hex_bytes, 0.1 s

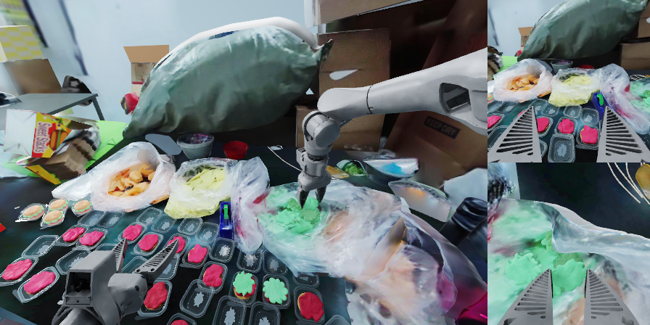R 253 531 550, 15 97 17, 96 -19 22, 62. L -233 436 303, 1 34 94, 100 0 -1, 119. Base. Camera 659, 0 54 84, 100 0 0

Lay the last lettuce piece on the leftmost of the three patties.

7997BF7DB8037FD7CF84B80080080080080080001A800800800
